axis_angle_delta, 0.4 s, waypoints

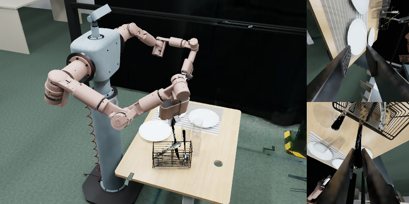R 493 -155 222, -12 24 -96, -70 -71 -9, 14. L 403 403 118, -6 -83 -55, -5 -55 83, 30. Camera 784 -1241 1123, -28 78 -56, 94 34 0

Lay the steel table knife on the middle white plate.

right position: -3.3 6.3 14.7; rotation: -0.64 -0.74 -0.19 12.8; gripper: 0.0
left position: 0.0 0.0 0.0; gripper: 3.0
